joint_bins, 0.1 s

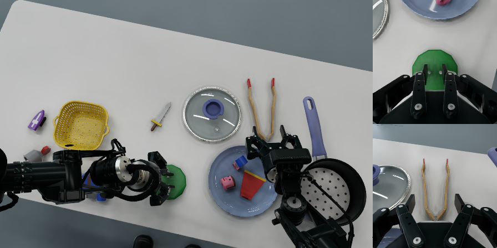R joints 32 -19 24 64 -117 -5 -21, 503 -200 47, 84 19 -51, 23 -97 1, 73. L joints -59 13 2 -82 -64 41 1, 312 39 33, 11 -40 -91, -97 -26 0, 30. Camera 205 -28 992, 27 5 -96, 19 -98 0

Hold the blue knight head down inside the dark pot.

128 128 128 128 128 128 128 215 125 128 133 127 122 124 125 0
